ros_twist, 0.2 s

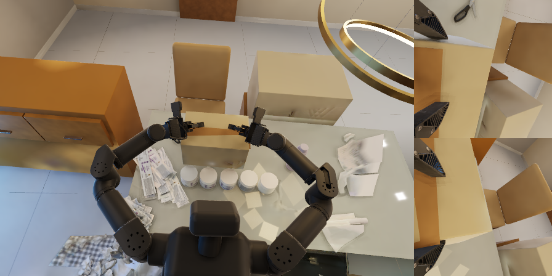R 653 -116 314, 62 30 -72, 0 -92 -38, 108. L 649 128 317, 63 -28 -72, 2 -92 38, 108. Camera -138 15 1385, 56 3 -83, 9 -100 3

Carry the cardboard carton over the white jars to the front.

right_twist: {linear: {x: -0.170, y: -0.015, z: 0.011}, angular: {x: -0.03, y: 0.11, z: 0.00}}
right_gripper: {position: 0.108}
left_twist: {linear: {x: -0.169, y: 0.013, z: 0.007}, angular: {x: 0.04, y: 0.10, z: -0.04}}
left_gripper: {position: 0.108}
